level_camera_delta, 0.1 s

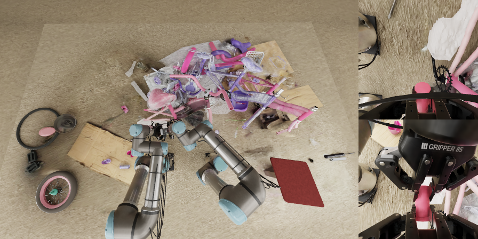R -66 1014 165, -26 96 9, -20 -14 97, 28. L -100 1017 159, 49 87 10, -21 0 98, 25. Camera 1248, 2 97 25, 100 -2 0

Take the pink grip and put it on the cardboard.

R500500500500500500478 L500500500500500500475
